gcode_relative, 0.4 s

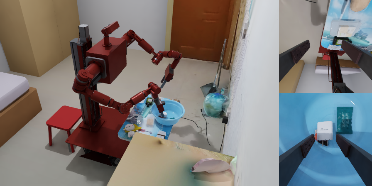R 430 7 54, 23 23 -95, 58 -81 -6, 53. L 349 288 140, -41 -9 -91, 24 -97 -1, 80. Camera 784 -1473 1279, -28 78 -56, 94 34 0

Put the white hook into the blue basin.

T1 G91 G1 X-8.9 Y-6.0 Z18.7 A-0.8 B0.0 C3.0 S53.4
T2 G91 G1 X0.0 Y0.0 Z0.0 A0.0 B0.0 C0.0 S78.3
